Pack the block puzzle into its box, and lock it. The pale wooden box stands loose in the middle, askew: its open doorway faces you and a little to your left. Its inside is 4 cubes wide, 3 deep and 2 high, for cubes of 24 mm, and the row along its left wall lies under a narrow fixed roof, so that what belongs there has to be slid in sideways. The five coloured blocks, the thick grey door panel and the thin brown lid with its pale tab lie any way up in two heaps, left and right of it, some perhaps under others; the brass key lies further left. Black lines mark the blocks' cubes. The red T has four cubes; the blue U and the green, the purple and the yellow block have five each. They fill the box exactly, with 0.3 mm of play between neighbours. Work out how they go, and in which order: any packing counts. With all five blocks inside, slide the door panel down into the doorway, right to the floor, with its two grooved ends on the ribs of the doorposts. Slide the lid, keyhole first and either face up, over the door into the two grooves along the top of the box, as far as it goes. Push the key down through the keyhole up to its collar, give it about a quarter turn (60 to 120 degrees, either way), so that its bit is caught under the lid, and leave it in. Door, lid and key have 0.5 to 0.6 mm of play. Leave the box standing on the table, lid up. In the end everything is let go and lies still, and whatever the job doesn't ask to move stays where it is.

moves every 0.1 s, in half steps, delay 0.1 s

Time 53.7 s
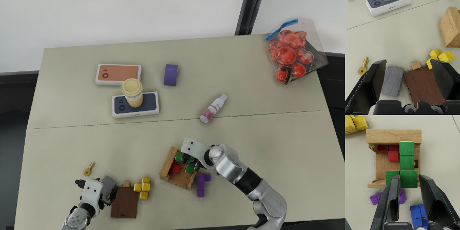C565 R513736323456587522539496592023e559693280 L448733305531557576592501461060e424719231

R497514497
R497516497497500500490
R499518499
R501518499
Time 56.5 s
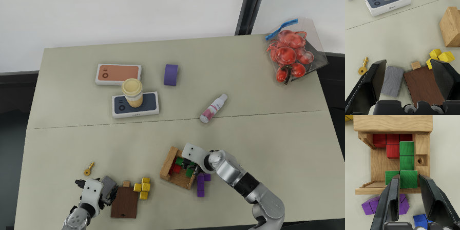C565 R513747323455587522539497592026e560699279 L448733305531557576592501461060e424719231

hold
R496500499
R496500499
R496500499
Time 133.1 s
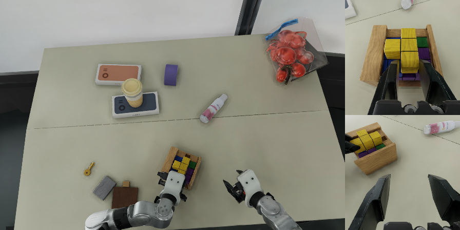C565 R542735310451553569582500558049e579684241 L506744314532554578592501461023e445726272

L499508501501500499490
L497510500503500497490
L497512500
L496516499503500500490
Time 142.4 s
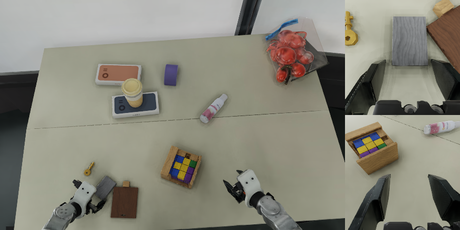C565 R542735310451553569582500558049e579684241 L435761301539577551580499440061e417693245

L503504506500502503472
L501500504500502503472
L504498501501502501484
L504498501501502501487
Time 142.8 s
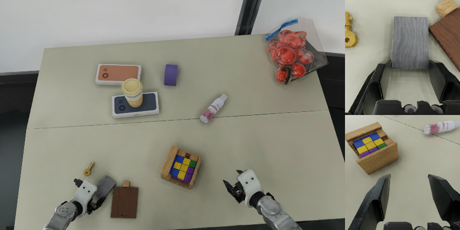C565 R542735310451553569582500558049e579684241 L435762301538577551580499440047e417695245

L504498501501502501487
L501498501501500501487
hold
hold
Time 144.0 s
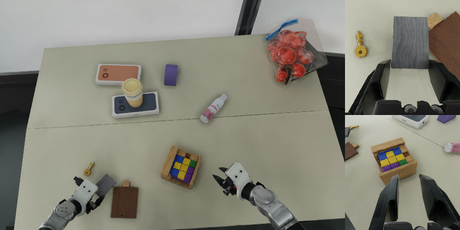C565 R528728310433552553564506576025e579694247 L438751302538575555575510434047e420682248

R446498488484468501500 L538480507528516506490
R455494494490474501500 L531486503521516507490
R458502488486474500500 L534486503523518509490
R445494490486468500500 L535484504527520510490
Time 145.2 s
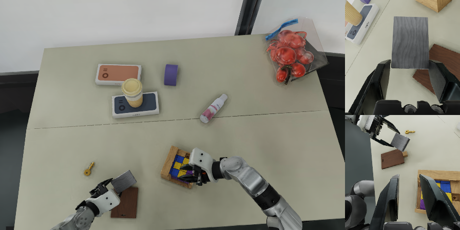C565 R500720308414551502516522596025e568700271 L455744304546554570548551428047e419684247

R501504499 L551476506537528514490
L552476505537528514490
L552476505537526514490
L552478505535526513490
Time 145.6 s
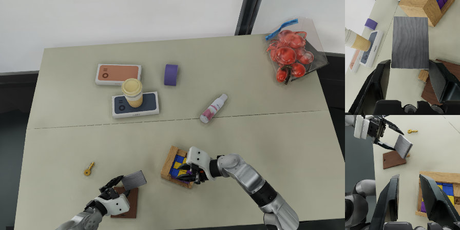C565 R500720308414552502516522596025e567700273 L463741306553544572532569435047e418689246

L554476503535526513490
L554478503537528514490
L554480500535528516490
L554480500535528516490
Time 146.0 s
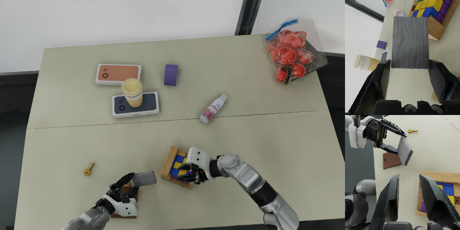C565 R500720308414552502516522596025e567700273 L471737307561532572516584449047e417695246

L537488497521518510490
L533490496518516507490
L533488496518516507490
L535484499523518506490
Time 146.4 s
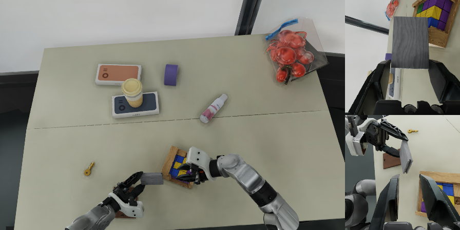C565 R500720308414552502516522596025e567700273 L477735308567526569504592461047e418700247

L525490497514514503490
L523494497511512503490
L521492499510510504490
L523490497511510503490
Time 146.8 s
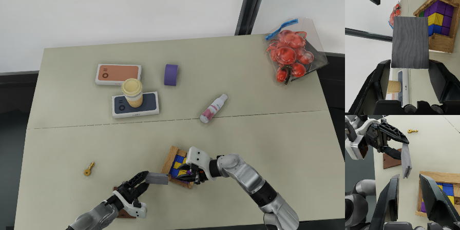C565 R500720308414552502516522596025e567700273 L480734308571523567499595467047e418703248

L521490499511510503490
L524490496513512501490
L523490497511510503490
L517494497507508501490
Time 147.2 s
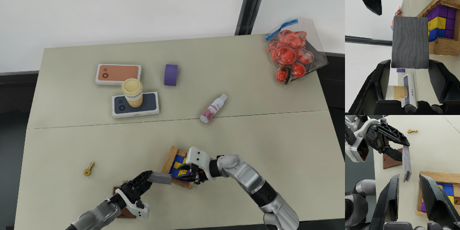C565 R500720308414552502516522596025e567700273 L482733309573521565495596474047e418704249

L511494497
L508496497
L508496497
L508496497
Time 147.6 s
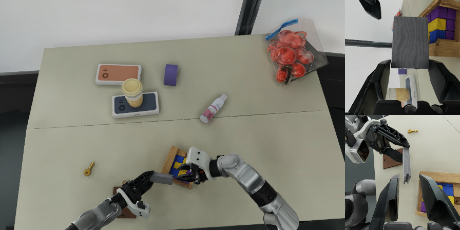C565 R500720308414552502516522596025e567700273 L482733309574521564494597475047e419705249

L508494497
L506494497
L506496497
L503498497
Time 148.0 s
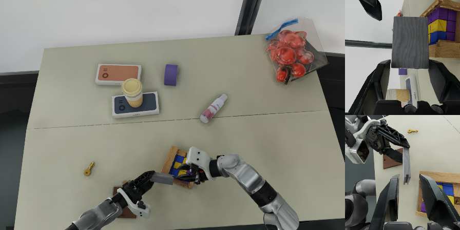C565 R500720308414552502516522596025e567700273 L483733308574520564495597475047e419705249

hold
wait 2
R490506501500500503500
R480514500500500506500
R466520500500500508500
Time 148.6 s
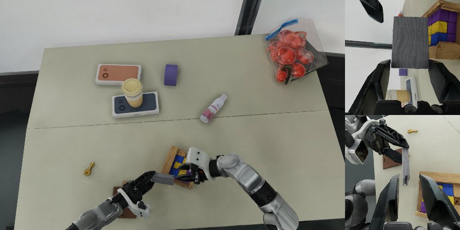C565 R499721308414551502516522596025e566701273 L484732308575520564495597476047e419705249

R462524498500500508500
R463522500500500506500
R477516500
R482512501
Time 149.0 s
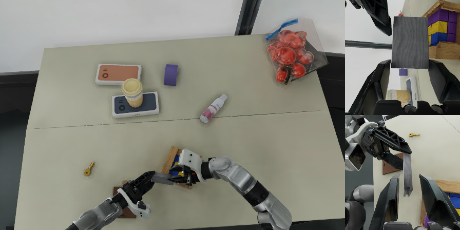C565 R493724308412548502515522596025e564705275 L484732308575520564495597476047e419705249

R483512500
R482512498
R483510500
R483510500
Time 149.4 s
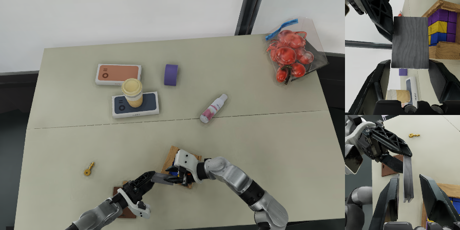C565 R491726308412548503515522596025e562706276 L483733308575520564495597476047e419705249

R483510500
R483508500
R489506500500498503475
R494504500500498503475
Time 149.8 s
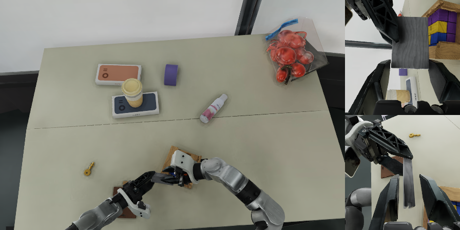C565 R488727308412548502515523596012e561707276 L483733308574520564495597476047e419705249

R497500500501500501489
R497500500500500500489
R497500500500500500489
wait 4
L501498501500500500514
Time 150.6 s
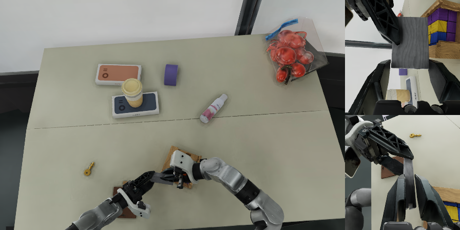C565 R488727308412548502515523596012e560707276 L483733308574520564495597476049e419705249

L503498500500500500512
L501498501500500500508
L499500504
L497500503
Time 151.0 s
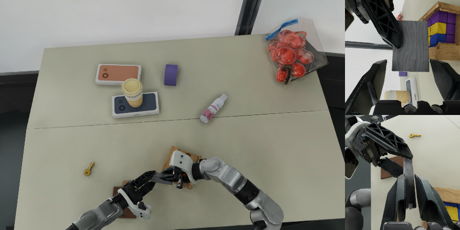C565 R488727308412548502515523596012e561707276 L484732308575520563495597476058e418703249

L497502503
L479496487
L461492472
R520508503511510497490 L454490464490494493500
R538516507520518494490 L459482470482488482500
R549518510528522492490 L469486486473482476500
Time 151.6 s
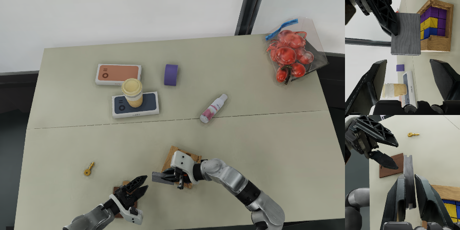C565 R491730308414549509520519596012e563708274 L475733303572523565497595469058e417694246

R549514513531524492490 L480492497470480473500
R542524512530520493490 L486496506469480472500
R534534509524516496490 L484504504466480474500
R517522509516510499490 L480508503463480477500
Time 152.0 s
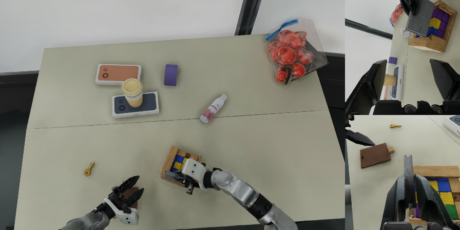C565 R499735310418551527533503594012e569709267 L473731303568524569515587454058e418688247

R507508504508504497490 L479510501462478479500
L480510503462478479491
L480510503462478476491
R503506500 L482510501462478476495
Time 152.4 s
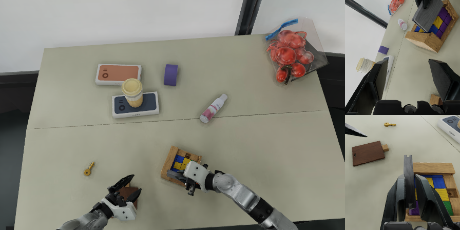C565 R500735311419550530534499594012e570710265 L470732303563532571535570438050e419684248

R503504500 L480510500462478476500
R501504499 L479510501463478477500
R501504499 L482510501463478477500
L480510503463478477500
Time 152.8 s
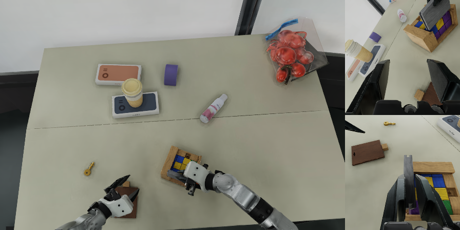C565 R500736311419550531535498594012e570710265 L467732303559539571551551430050e421680249

L480510503463478477500
L479510501463478477500
L479510501463478477500
L486508500476484484500
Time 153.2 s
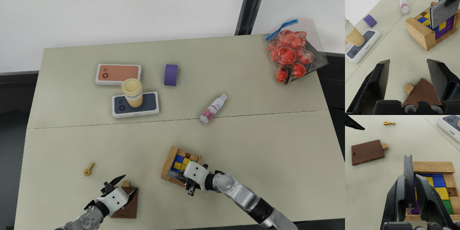C565 R500736311419551531535498594012e570710265 L465733304556545569563531429050e422678249

L486508500476484484500
L483508500470484481500
L486508500477486486500
L484506501477484486500
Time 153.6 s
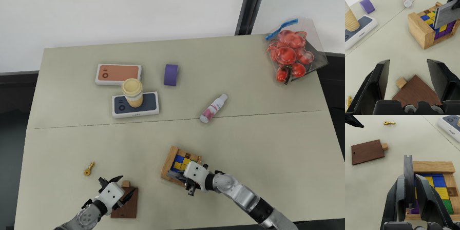C565 R500736311419551531535499594012e570710265 L463733304555550567571514431050e423675250

L483508500472482483500
L484506501477486489500
L489504503489492494500e496502490
L493504501e493508490
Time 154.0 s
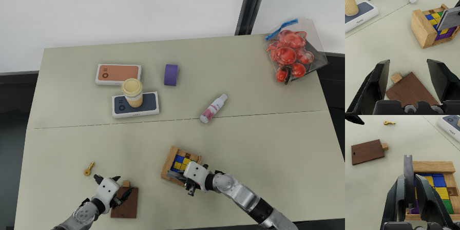C565 R500736311419551531535499594012e570710265 L462733305554553565577501436050e424674250

L492508497
L492514491
L493508496
L497502500
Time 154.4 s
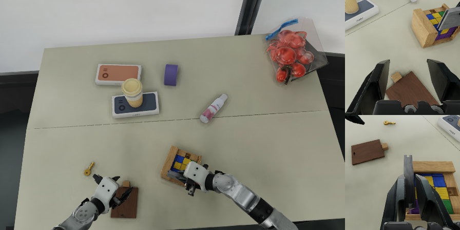C565 R500736311419551531535499594012e570710265 L461734304554554565577500436050e423674250

hold
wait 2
R504500499
R507500496499502499490
R506500497
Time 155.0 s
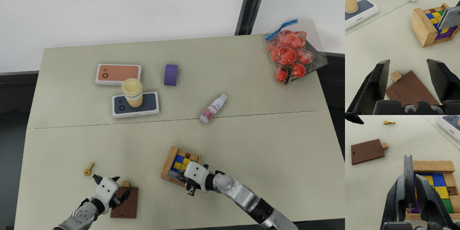C565 R501736311420551531535499594012e570710264 L462734304554554565577500436050e423674250

R500498497
R499500499497500500490
R499502499497500497490
R500504497
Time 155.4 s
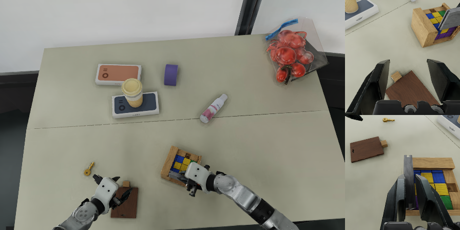C565 R502737310421553531536499593012e570710264 L462734304554554565577500436050e423674250

R500504497
R501504496
R504506496
R504510496
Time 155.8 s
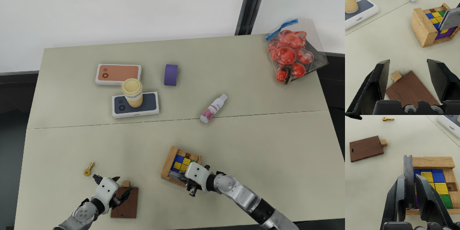C565 R502737310421552531536498593012e571710264 L462734304554554565577500436050e423674250

R504512496
R506516497
R507518496
R508520497
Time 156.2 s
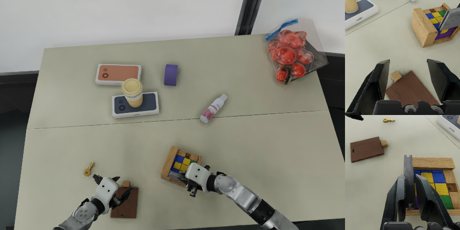C565 R502738310420551531535498594012e571710263 L462734304554554565577500436050e423674250

R507516499497500500490
R507512501
R506512503
R503510503
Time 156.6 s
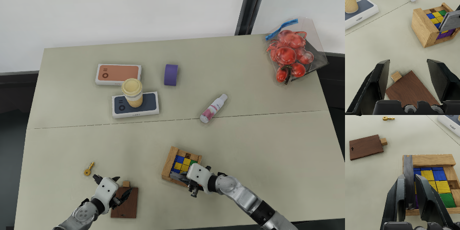C565 R503739311420551531535499594012e571711263 L462734304554554565577500436050e423674250

R503510503
R500512500
R497516500
R497522500
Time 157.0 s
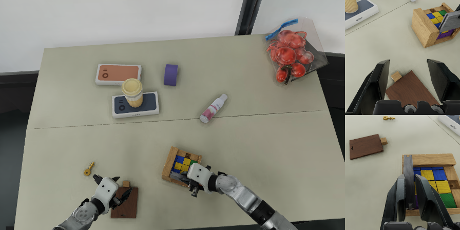C565 R502739311419550530534498594012e571711263 L462734304554554565577500436050e423674250

R500500500500500500490
R500500500
hold
hold
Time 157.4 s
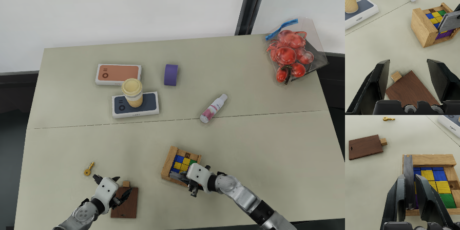C565 R502740311419550531534498594012e570711263 L462734304554554565577500436050e423674250

hold
R503498497499500496490
R504494493496498490490
R504494493496498493490
R503496494
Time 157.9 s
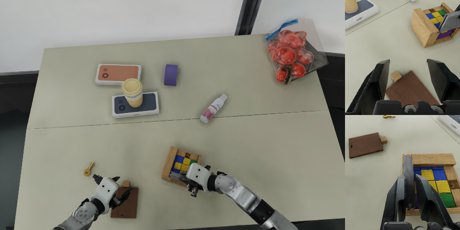C565 R503739310421554530534498594012e571711263 L462734304554554565577500436050e423674250

R500496497
R500496497
hold
R501500499
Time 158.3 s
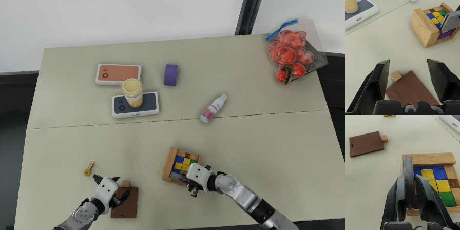C565 R503739310421554529534498594012e571710264 L462734304554554565577500436050e423674250

R501504499
R503506500
R503506503
R503506503501500501490
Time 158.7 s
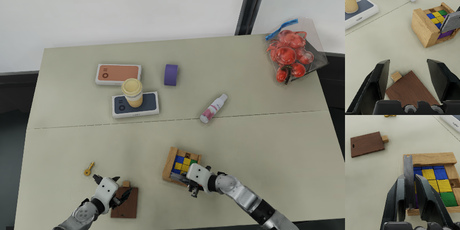C565 R503739310420553529533499594012e571710263 L462734304554554565577500436050e423674250

R504508504
R503508506
R503508506
R500514503
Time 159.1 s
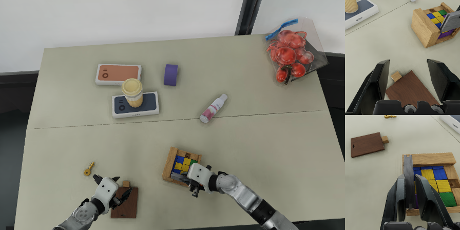C565 R503739310420552528533499594012e571711263 L462734304554554565577500436050e423674250

R497518503
R497524500
R500528500
R501534499
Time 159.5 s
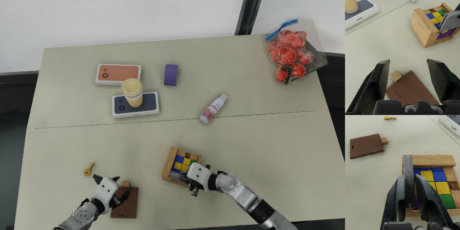C565 R502739311418550529532497595012e570711263 L462734304554554565577500436050e423674250

R500500500500500500490
R500500500
R501504499
hold
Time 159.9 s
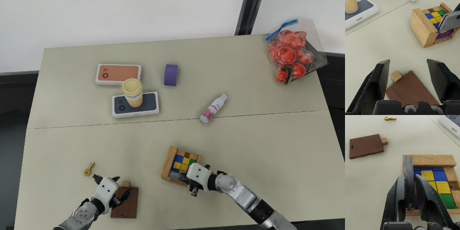C565 R502740311418550529532497595012e570711263 L462734304554554565577500436050e423674250

hold
R501500501
R501496501
R500494500
R499492499497500497490
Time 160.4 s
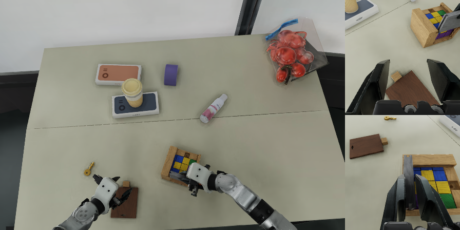C565 R502740311419551529532498595012e570711264 L462734304554554565577500436050e423674250

R499492499
R500492500
R500494500
R500494500
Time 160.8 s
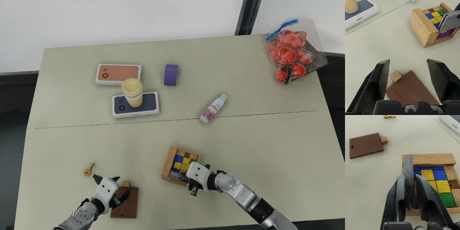C565 R502739311420553529533499594012e570711264 L462734304554554565577500436050e423674250

R499494499
R499494499
R497494500
R499496501
R499496501
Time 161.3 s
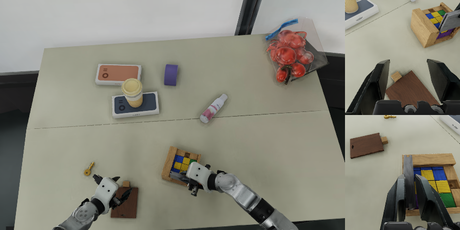C565 R502739311420553528532499595012e570710264 L462734304554554565577500436050e423674250

hold
hold
R499496501
R500492500
R500494500500498500490
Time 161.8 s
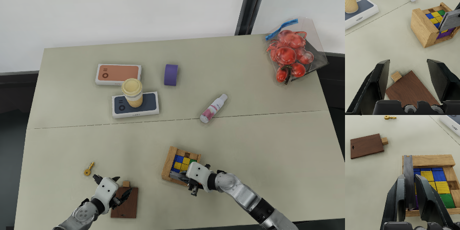C565 R502738311419552529532498595012e570710264 L462734304554554565577500436050e423674250

R500498497500494500490
R499502496
hold
R500504497
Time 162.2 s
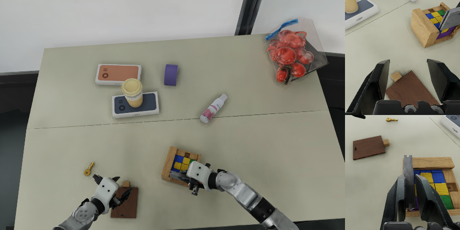C565 R502737311418551527530499595012e570710264 L462734304554554565577500436050e423674250

R500504497
R500504497
R501504499
R500504497
hold
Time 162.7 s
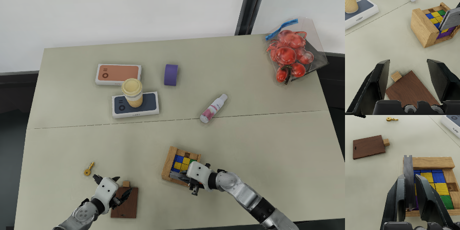C565 R502738311419552527530498595012e570710264 L462734304554554565577500436050e423674250

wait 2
R501502501
R503502500
R504508501
R504514501
R506514500
